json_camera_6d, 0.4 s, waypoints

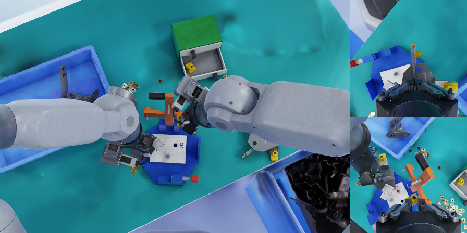R 17 5 1100, -29 8 95, 48 -85 22, 12. L -84 81 1176, 13 27 95, -94 -28 21, 4. Camera 1254, 0 -29 -96
{"right": {"position": [0.017, 0.005, 1.100], "rotation": [-0.830, -0.517, -0.209, 0.476, -0.852, 0.220], "gripper": 0.012}, "left": {"position": [-0.084, 0.081, 1.176], "rotation": [-0.323, 0.921, -0.218, -0.938, -0.280, 0.206], "gripper": 0.004}}

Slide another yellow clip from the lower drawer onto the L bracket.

{"right": {"position": [0.001, 0.063, 1.107], "rotation": [-0.910, -0.278, -0.306, 0.203, -0.945, 0.257], "gripper": 0.000}, "left": {"position": [-0.079, 0.080, 1.174], "rotation": [-0.408, 0.896, -0.177, -0.904, -0.370, 0.213], "gripper": 0.000}}
